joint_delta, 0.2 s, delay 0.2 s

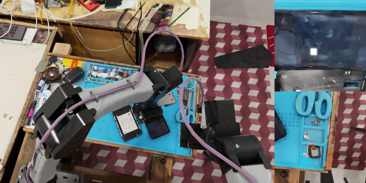R joints 14 59 46 -57 3 8, 211 -204 150, 33 4 -94, 10 -100 0, 89. L joints -45 123 93 -61 -1 13, 284 -30 58, -1 4 -100, -85 -53 -2, 74. Camera 53 -37 798, 37 6 -93, 16 -99 0

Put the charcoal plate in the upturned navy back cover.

R500500500500500500501 L486477514486514491481
